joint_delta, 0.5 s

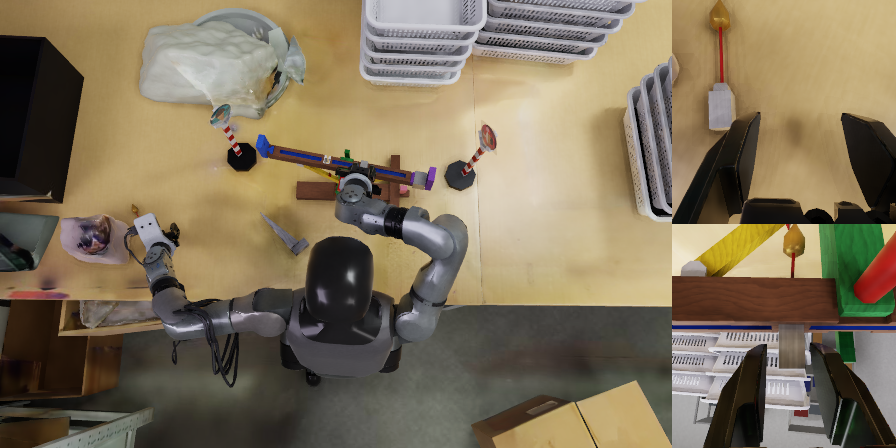R joints -151 -41 111 -19 -4 11 69, 320 -16 265, 70 -13 -70, 13 99 -6, 25. L joints 26 80 8 24 -95 14 -12, 182 470 35, 63 26 -74, 45 -89 8, 49. Camera -48 9 1340, 21 2 -98, 10 -100 0

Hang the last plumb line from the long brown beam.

R500500500500500500500501 L608477635506513511501501
